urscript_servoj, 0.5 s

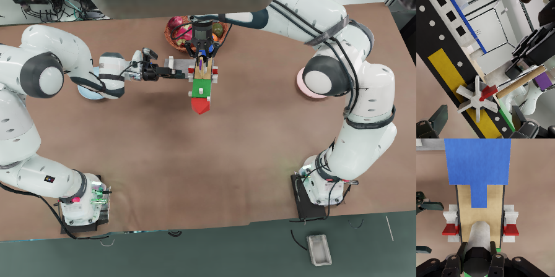R joints 36 29 8 -75 12 91 49, 422 -37 295, -37 4 -93, -12 -99 1, 31. L joints -23 28 -3 -123 -103 98 90, 423 48 224, -17 -98 2, -41 9 91, 83. Camera -203 -15 1121, 34 -2 -94, -8 -100 -1
servoj([0.6311, 0.5098, 0.1356, -1.3135, 0.2145, 1.5875, 0.8621]) # right
rq_move(163) # right
servoj([-0.3998, 0.4973, -0.0488, -2.1430, -1.8045, 1.7030, 1.5657]) # left
rq_move(7) # left

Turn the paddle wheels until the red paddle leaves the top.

rq_move(255) # right
servoj([-0.4289, 0.5082, -0.0767, -2.1273, -1.8789, 1.7609, 1.5802]) # left
rq_move(9) # left
